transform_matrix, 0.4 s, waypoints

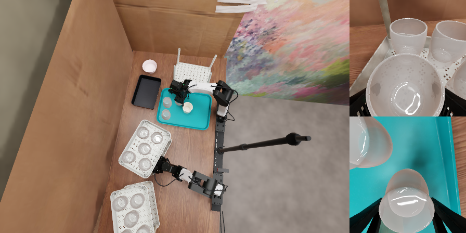R 327 -364 78, 14 -4 -99, -32 -95 0, 59. L 469 128 57, 87 -16 -46, -17 -98 1, 72. Camera 314 125 1310, 3 -27 -96, -99 -11 0
right matrix: 0.937 -0.320 0.138 0.327 -0.317 -0.947 -0.043 -0.364 0.144 -0.004 -0.990 0.078; gripper: 0.059
left matrix: 0.458 -0.175 0.871 0.469 -0.076 -0.985 -0.158 0.128 0.886 0.006 -0.465 0.057; gripper: 0.072

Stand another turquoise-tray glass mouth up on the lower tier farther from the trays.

right matrix: 0.932 -0.320 0.168 0.333 -0.316 -0.947 -0.052 -0.365 0.176 -0.004 -0.984 0.094; gripper: 0.041
left matrix: 0.468 -0.174 0.867 0.460 -0.084 -0.985 -0.153 0.128 0.880 -0.001 -0.475 0.057; gripper: 0.085
